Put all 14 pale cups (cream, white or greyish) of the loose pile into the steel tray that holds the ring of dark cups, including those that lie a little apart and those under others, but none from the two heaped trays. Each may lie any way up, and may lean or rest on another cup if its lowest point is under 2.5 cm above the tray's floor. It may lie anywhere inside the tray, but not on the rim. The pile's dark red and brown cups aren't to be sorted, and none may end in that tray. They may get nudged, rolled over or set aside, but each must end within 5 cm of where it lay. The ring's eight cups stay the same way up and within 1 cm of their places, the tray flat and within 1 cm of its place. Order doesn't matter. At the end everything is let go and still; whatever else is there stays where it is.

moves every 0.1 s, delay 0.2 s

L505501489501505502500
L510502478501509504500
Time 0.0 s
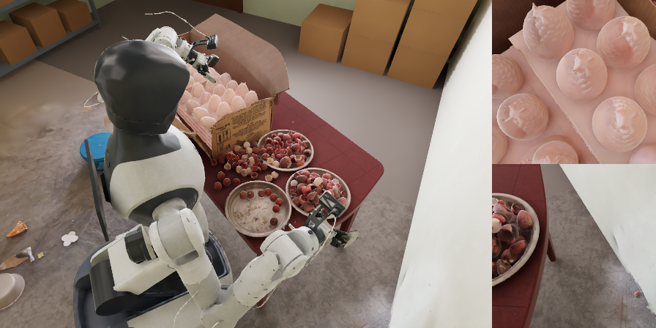C549 R574707381576526559561503420126e483754331 L473697552580560500499501400126e367705524

L519505458502513505500
L526508443503516506500
L529509434503518507500
L529509434503519508500
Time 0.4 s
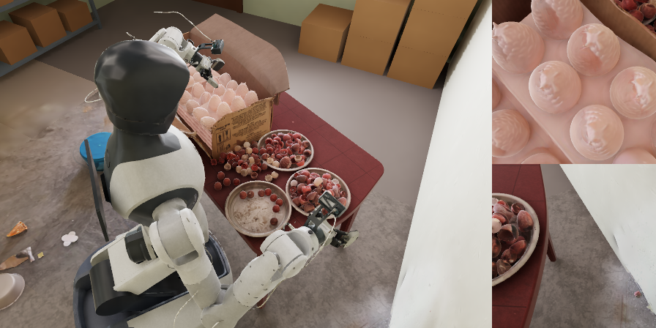C549 R574707381576526559561503420126e483754331 L480698537576564488482503402126e371699528

L529509434503520508500
L529509434503520508500
L528510435503519509500
L528510435504519509500
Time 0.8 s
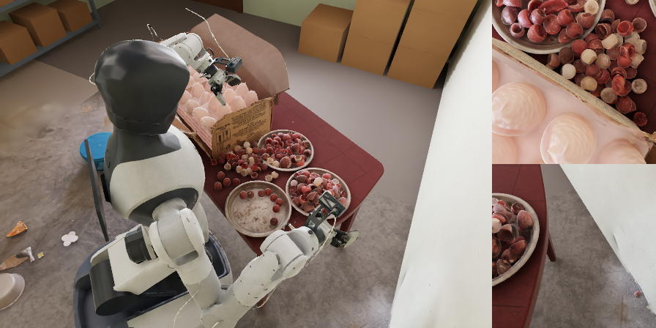C549 R574707381576526559561503420126e483754331 L493700509563572471455504411126e382683535

L527509439503517508500
L526509442503516507500
L519508457503514506500
L513505471502512505500
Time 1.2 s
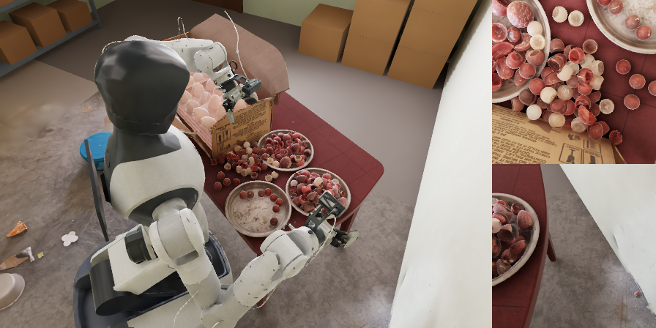C549 R574707381576526559561503420126e483754331 L504703483546579460433501425126e401663538

L508501488501506502500
L503500497
hold
hold
